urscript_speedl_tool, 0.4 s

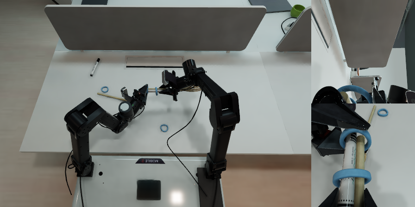R 29 828 533, -84 54 0, 1 1 100, 25. L -49 824 537, 47 0 88, 0 -100 0, 41. Camera 966, 0 88 48, 100 0 0

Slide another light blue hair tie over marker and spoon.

speedl(in_tool([0.000, 0.000, 0.000, 0.00, 0.00, 0.00]), a=5) # right
rq_move(255) # right
speedl(in_tool([-0.004, -0.002, -0.004, 0.00, 0.00, 0.01]), a=5) # left
rq_move(90) # left
